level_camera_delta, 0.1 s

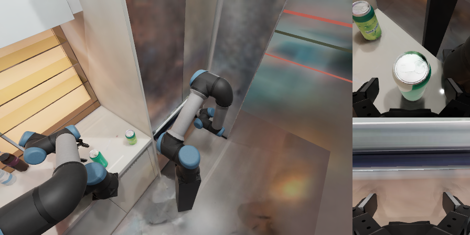R 91 1189 976, -61 64 46, 60 0 80, 85. L -523 906 455, 63 76 12, 18 1 -98, 85. Camera 1381, 0 78 62, 100 0 0

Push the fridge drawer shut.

R485500511500500500501 L500500500500500500501
